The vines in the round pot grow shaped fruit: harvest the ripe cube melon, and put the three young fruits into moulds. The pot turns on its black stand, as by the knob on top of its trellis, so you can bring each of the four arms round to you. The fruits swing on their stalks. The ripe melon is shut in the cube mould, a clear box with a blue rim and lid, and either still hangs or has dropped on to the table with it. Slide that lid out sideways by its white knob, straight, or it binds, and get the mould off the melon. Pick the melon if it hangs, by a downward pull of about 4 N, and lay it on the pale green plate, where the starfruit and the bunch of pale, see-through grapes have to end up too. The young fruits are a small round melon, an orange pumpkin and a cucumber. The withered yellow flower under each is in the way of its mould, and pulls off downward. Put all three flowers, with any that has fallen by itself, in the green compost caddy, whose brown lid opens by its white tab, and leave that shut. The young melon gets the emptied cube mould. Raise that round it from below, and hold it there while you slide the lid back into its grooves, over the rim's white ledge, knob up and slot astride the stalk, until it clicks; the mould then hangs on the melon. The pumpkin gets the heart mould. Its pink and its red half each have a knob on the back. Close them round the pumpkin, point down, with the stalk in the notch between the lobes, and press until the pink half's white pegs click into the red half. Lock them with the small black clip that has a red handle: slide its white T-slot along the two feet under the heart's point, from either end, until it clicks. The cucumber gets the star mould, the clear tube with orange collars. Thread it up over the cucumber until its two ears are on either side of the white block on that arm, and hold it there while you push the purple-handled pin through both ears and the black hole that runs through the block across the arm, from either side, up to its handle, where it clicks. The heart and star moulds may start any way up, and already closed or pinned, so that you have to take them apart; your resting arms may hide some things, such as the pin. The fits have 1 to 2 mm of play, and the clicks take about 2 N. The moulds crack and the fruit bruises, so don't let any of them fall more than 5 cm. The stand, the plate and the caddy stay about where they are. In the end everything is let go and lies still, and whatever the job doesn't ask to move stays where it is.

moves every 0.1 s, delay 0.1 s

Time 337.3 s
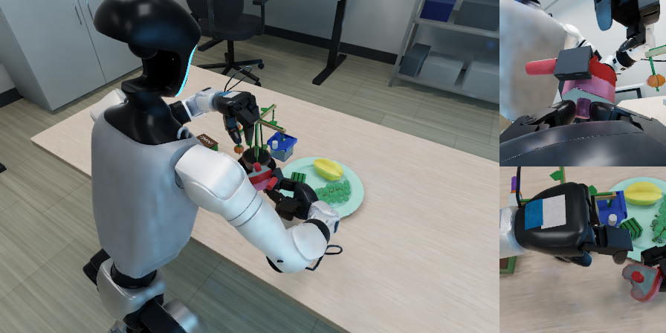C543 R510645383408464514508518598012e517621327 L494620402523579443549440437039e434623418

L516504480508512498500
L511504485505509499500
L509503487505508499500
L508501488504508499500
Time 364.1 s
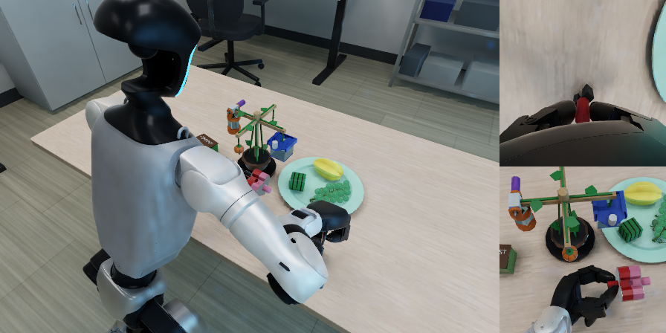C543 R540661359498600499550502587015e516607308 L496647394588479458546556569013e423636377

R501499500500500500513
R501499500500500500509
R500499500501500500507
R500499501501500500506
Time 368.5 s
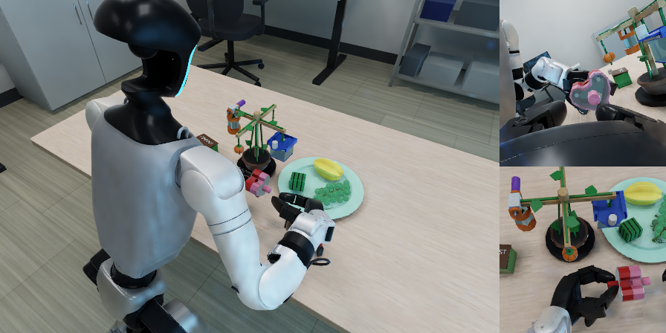C543 R516646377422490562552545573030e503624312 L496647394588479458546556569013e423636377

R497504506500503509500
R497505507500504510500
R497505507500504510500
R497504507500504509500
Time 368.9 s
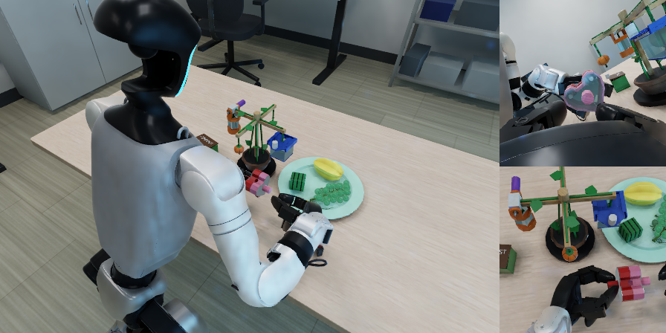C543 R516648378426484565550551570030e503625313 L496647394588479458546556569013e423636377

R497502505500502506500
R498500503501501504500
R498499502
R498498502
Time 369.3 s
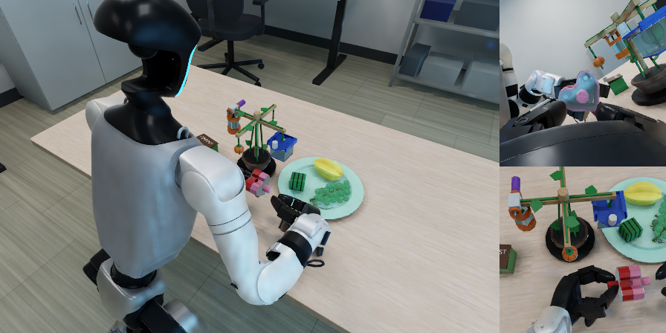C543 R516649379429481568550554568030e503626315 L496647394588479458546556569013e423636377

R497498503
R497497503
R497497503
R497497502
R497497502
R497497502
R497497502
R497498502
R498498502
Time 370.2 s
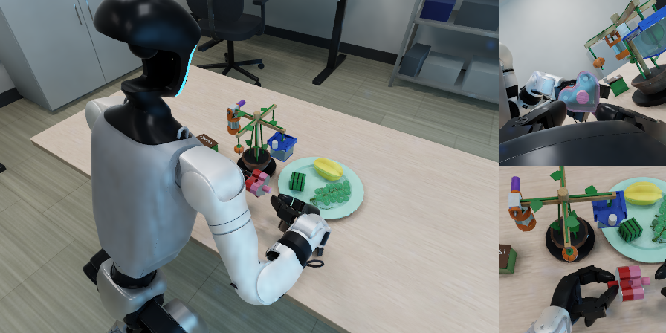C543 R515649379429480567549554568030e502626315 L496647394588479458546556569013e423636377

hold
hold
R494498506
R490497509
R488496511
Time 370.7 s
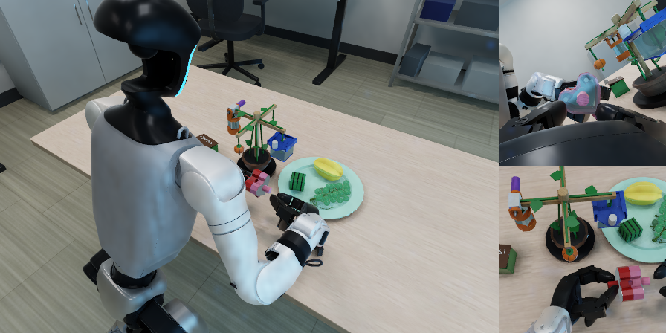C543 R514649380429479567549554568030e502627315 L496647394588479458546556569013e423636377

R492497507
R493497506
R494498506
R493498507
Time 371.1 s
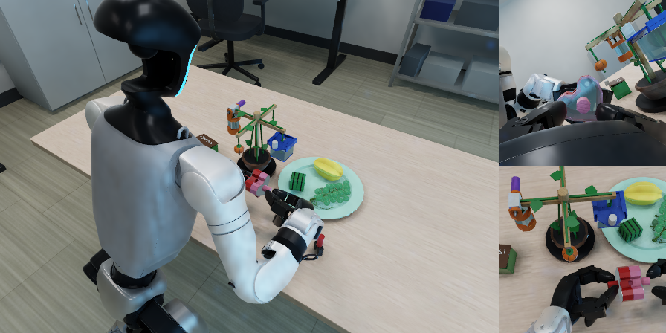C543 R512648383429479567549554568030e501628316 L496647394588479458546556569013e423636377

R493498507
R492497506
R493497506
R495498504
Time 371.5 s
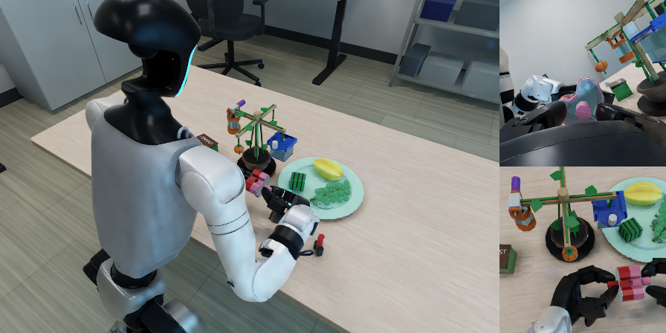C543 R510647385429479567549554568030e501629317 L496647394588479458546556569013e423636377

R497499502
R498500501
R498500501
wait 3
R499500501500500500468
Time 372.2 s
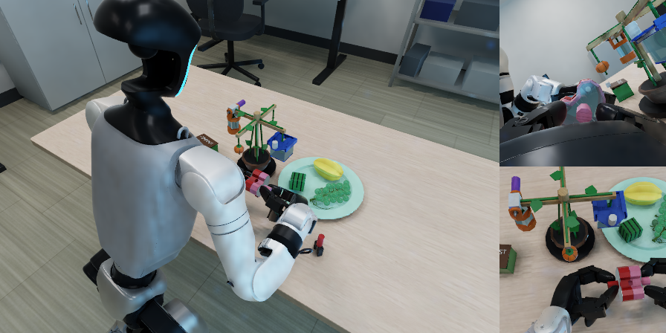C543 R509647385429479567549554569030e500629317 L496647394588479458546556569013e423636377

R499500501500500500468
R500499500500500500478
R500499500500500500490
R500499500500500500491
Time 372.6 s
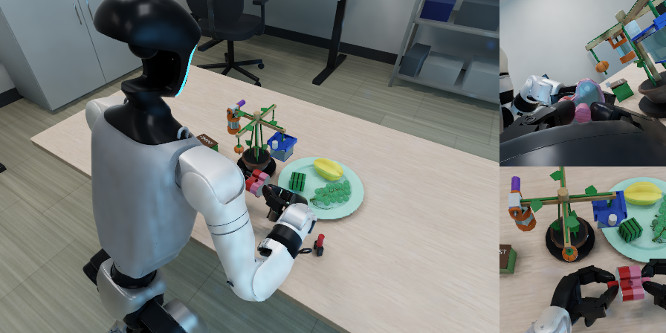C543 R509647386429479567549554568013e500629317 L496647394588479458546556569013e423636377

R500499500500500500491
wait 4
R502499499
R504499498
R506499496
R508500495
R510500494
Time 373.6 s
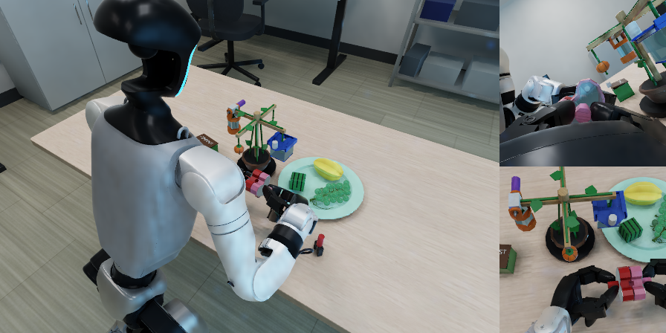C543 R509647385429479567548554569013e501629317 L496647394588479458546556569013e423636377

R510500493
R510500493
R509500494
R508501495
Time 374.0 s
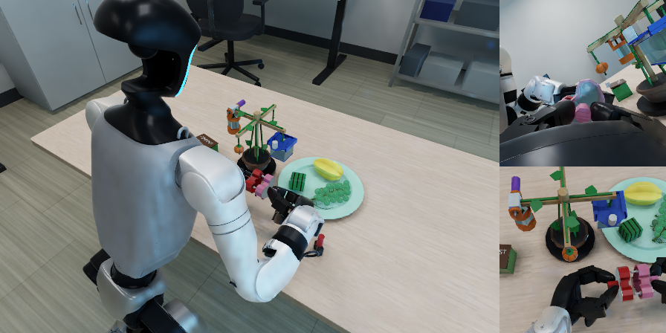C543 R512647383429479567549554569013e502628316 L496647394588479458546556569013e423636377

R508501494
R508501494
R508500494
R505501496
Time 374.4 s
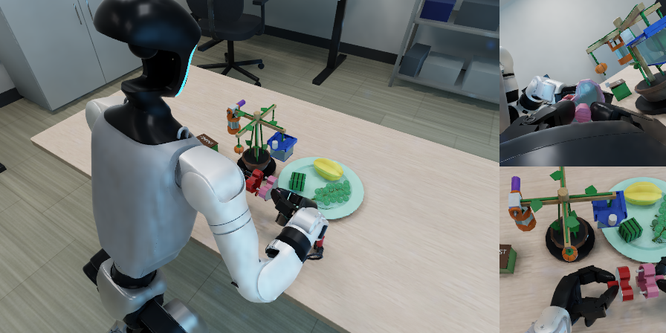C543 R514647382429478567548554569013e503627316 L496647394588479458546556569013e423636377

R504501497
R502501498
R502501498
R502501498
R502501498
R502501498
R502501498
R502501498
R502501499
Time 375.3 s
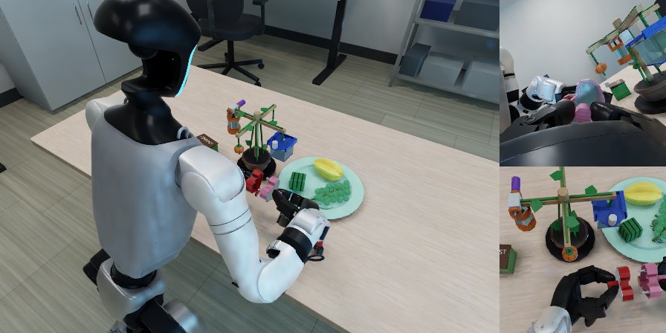C543 R515647381429478567549554569013e503627316 L496647394588479458546556569013e423636377

hold
hold
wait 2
Re509490493
Re518480487
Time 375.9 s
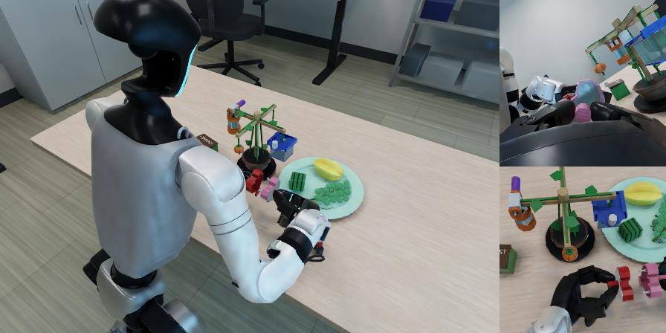C543 R515647381429479567549554568013e504626315 L496647394588479458546556569013e423636377

hold
R496499502502500503491
R497500502
hold
